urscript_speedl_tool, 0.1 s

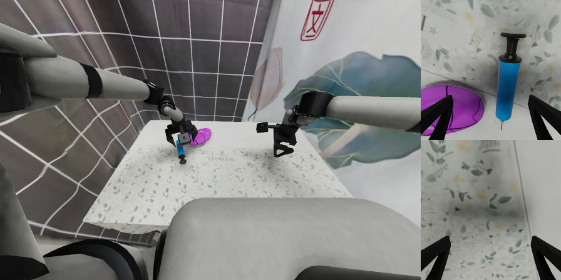R 290 400 337, 0 100 0, 34 0 94, 89. L -126 404 376, 3 100 -7, -93 0 -36, 83. Base. Camera 484, 0 72 69, 100 1 0

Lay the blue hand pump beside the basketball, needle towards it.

speedl(in_tool([0.000, 0.000, 0.000, 0.00, 0.00, 0.00]), a=5) # right
rq_move(3) # right
speedl(in_tool([-0.015, 0.035, -0.002, 0.02, 0.11, 0.06]), a=5) # left
rq_move(19) # left
set_base([0.000, 0.000, 0.00])
